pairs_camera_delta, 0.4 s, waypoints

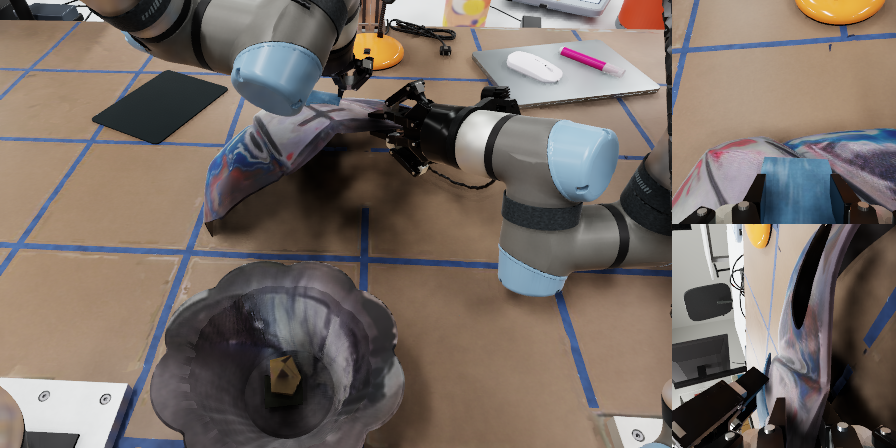R 63 -151 677, -61 -28 74, 14 88 45, 22. L -18 -213 720, -3 17 99, 99 11 1, 44. Camera 481, -1 -68 -73

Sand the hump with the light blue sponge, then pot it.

R: position x=+1 y=+3 z=+2 rotation rx=-0.5 ry=+0.1 rz=-0.1 grip=-21 | L: position x=-16 y=+5 z=-12 rotation rx=+4.0 ry=+4.2 rz=-2.6 grip=-40
